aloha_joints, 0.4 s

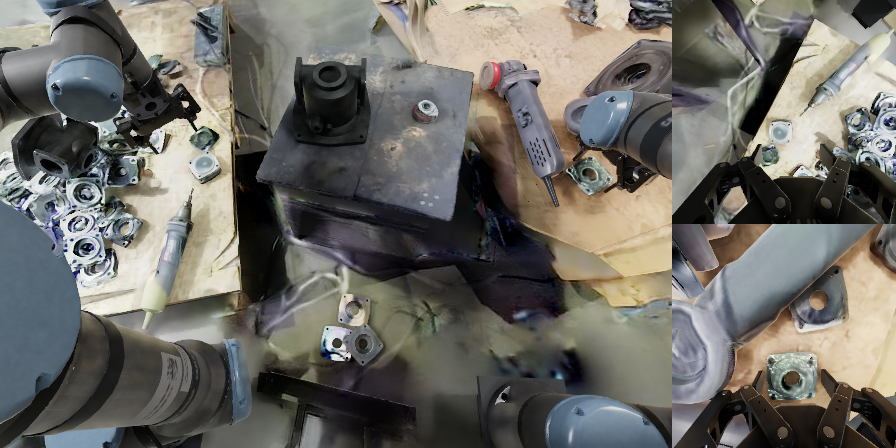R joints -95 -101 -114 -55 90 55, 487 -518 219, 0 0 -100, -87 -50 0, 88. L joints -72 -95 -111 -64 90 158, 505 365 283, 0 0 -100, -64 77 0, 88. Camera 72 -1 871, 40 4 -92, 4 -100 -2
[-1.251, -1.655, -1.946, -1.110, 1.567, 2.759, 1.00, -1.662, -1.767, -1.996, -0.952, 1.569, 0.953, 1.00]

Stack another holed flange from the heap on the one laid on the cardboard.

[-1.251, -1.655, -1.946, -1.110, 1.567, 2.759, 1.00, -1.662, -1.720, -1.952, -1.040, 1.571, 0.952, 1.00]
